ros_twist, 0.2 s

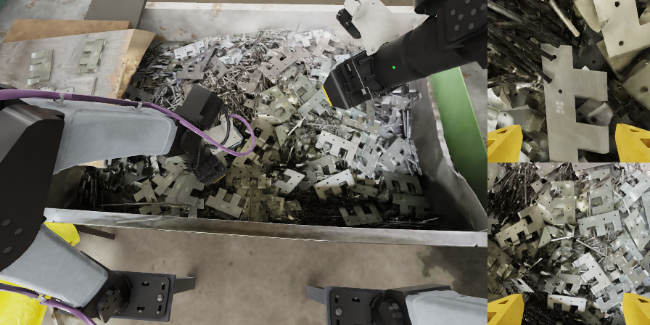R 355 -151 306, 40 28 -87, 57 -82 0, 65. L 298 116 75, 21 -8 -97, -77 -63 -12, 63. Camera 53 -3 661, 38 5 -92, 7 -100 -3

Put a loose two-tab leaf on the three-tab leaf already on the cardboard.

right_twist: {linear: {x: 0.000, y: 0.000, z: 0.000}, angular: {x: 0.00, y: 0.00, z: 0.00}}
right_gripper: {position: 0.066}
left_twist: {linear: {x: -0.011, y: 0.005, z: -0.017}, angular: {x: 0.03, y: 0.07, z: 0.00}}
left_gripper: {position: 0.063}
